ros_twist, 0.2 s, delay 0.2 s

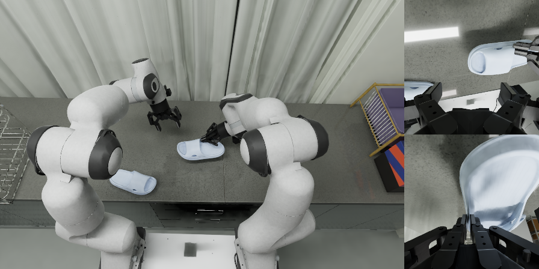R 462 -66 117, -1 75 -66, -100 2 4, 5. L 461 98 222, -35 -27 -90, 2 -96 28, 85. Camera -149 -36 1182, 51 -2 -86, -1 -100 1

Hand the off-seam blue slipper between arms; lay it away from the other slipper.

right_twist: {linear: {x: -0.152, y: -0.224, z: -0.029}, angular: {x: -0.02, y: -0.01, z: 0.27}}
right_gripper: {position: 0.000}
left_twist: {linear: {x: -0.002, y: -0.001, z: -0.003}, angular: {x: 0.03, y: 0.01, z: 0.00}}
left_gripper: {position: 0.085}
